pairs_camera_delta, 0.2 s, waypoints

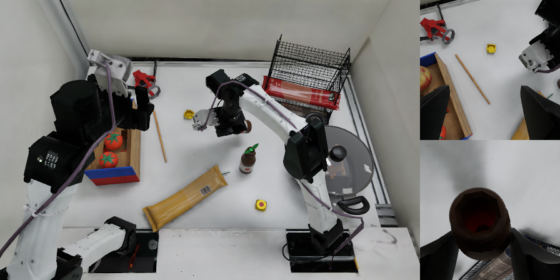R 83 -50 1000, -13 41 90, -30 -88 36, 50. L -176 -90 674, 30 -60 74, 95 28 -16, 74. Camera 951, 1 -49 -87

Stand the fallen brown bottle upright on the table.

R: position x=-24 y=-7 z=+6 rotation rx=-3.2 ry=-14.6 rz=+15.4 grip=-42 | L: position x=-1 y=+0 z=+1 rotation rx=+0.0 ry=-0.1 rz=-0.1 grip=+1
